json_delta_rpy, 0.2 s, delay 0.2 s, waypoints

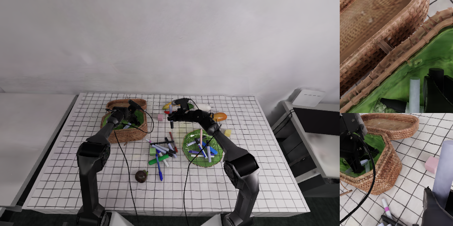R 475 -16 207, 51 58 -64, 54 -79 -29, 15. L 532 222 84, 47 -9 -88, -52 -83 -19, 14. Camera -65 10 894, 63 -2 -78, 1 -100 3

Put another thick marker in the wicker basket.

{"right": {"position": {"x": 21.2, "y": 43.2, "z": 16.1}, "rotation": {"roll": 18.5, "pitch": 5.2, "yaw": -8.3}, "grip": 0.00}, "left": {"position": {"x": 4.2, "y": -0.2, "z": -23.0}, "rotation": {"roll": -1.3, "pitch": -0.9, "yaw": 1.2}, "grip": 0.00}}
